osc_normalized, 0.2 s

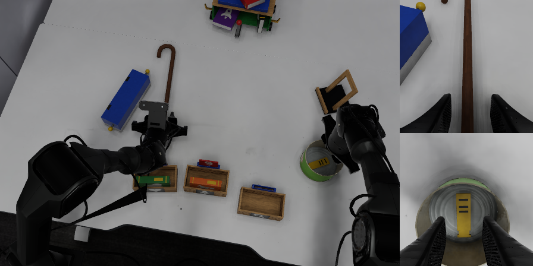R 391 -313 93, 9 -15 -99, -87 -50 -1, 30. L 434 141 35, 79 8 -61, 9 -100 -1, 35. Camera 30 -37 944, 38 7 -92, 19 -98 0

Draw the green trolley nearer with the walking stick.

[0.000, 0.000, 0.000, 0.000, 0.000, 0.000, 0.40, 0.029, -0.003, -0.029, 0.000, 0.000, 0.000, 0.29]
